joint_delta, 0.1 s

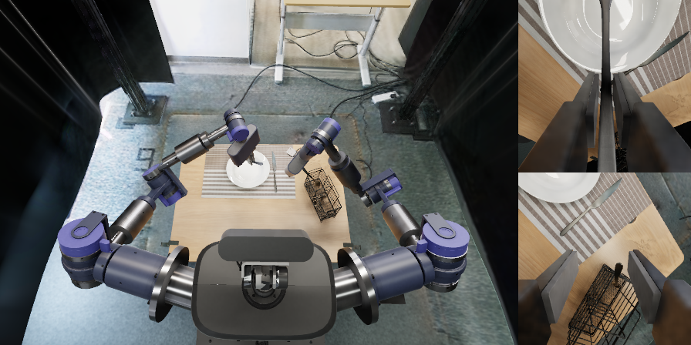R joints 148 -81 -117 -100 29 127 0, 463 -136 251, 34 7 -94, 75 -62 22, 40. L joints 28 89 -40 -71 -54 100 -124, 509 46 181, -3 -20 -98, 82 -56 9, 11. Camera -130 15 1315, 46 0 -89, 1 -100 1

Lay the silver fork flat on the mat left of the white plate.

R529475459541457551528501 L508487512483508498533496
